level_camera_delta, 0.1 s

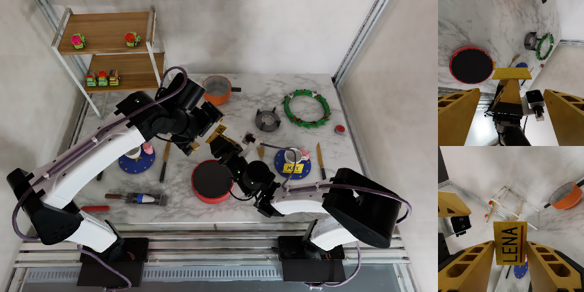R 6 621 392, -51 -8 86, 46 82 35, 43. L -26 572 377, 45 82 36, 64 -57 51, 88. Camera 850, 1 86 50, 100 -1 0

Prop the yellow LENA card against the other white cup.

R501495499502500502494 L500500500500500500501
